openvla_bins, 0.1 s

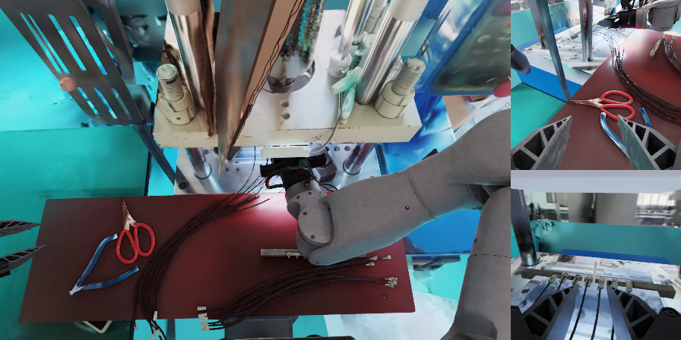R 63 -76 718, -19 -78 59, 98 -18 8, 26. L -396 124 569, 74 -18 64, 52 77 -38, 45. Camera 692, 0 -43 -90

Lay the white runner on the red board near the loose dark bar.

127 120 132 127 128 133 77 128 128 128 128 128 128 140
